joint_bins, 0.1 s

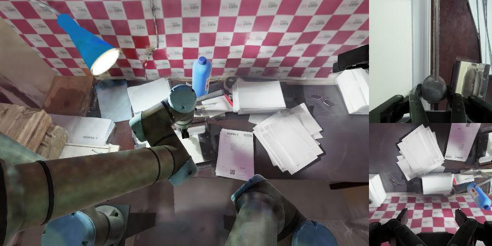R joints 44 -127 110 -95 -71 -40, 370 -367 428, 48 -1 -88, 1 100 -1, 88. L joints 33 -81 130 -143 -80 23, 396 34 45, 19 4 -98, 96 20 20, 47. Camera 71 -4 748, 43 4 -90, 4 -100 -3

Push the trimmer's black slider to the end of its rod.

128 128 128 128 128 128 255 129 126 130 127 128 129 19
